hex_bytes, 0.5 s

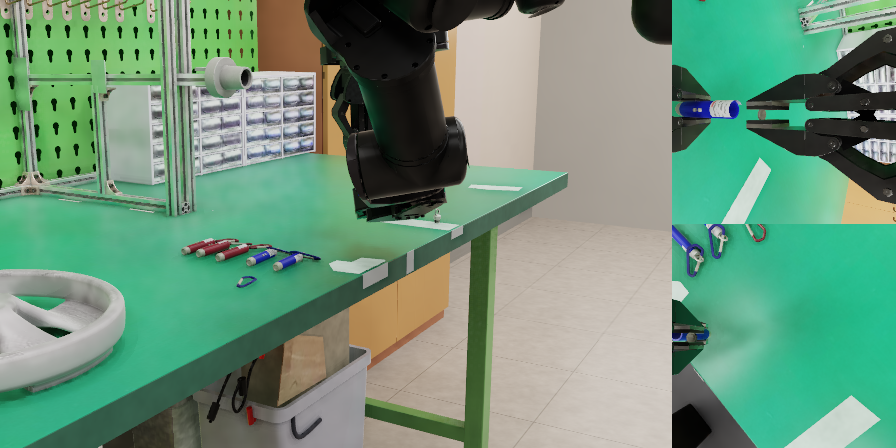R 39 171 1194, 1 100 -1, 95 0 32, 7. L 43 235 1170, -30 37 88, 95 0 32, 13. Camera 297, 0 22 98, 100 0 0

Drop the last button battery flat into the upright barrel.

7347EF80C80280D7F6FFF800800800800800800FFF
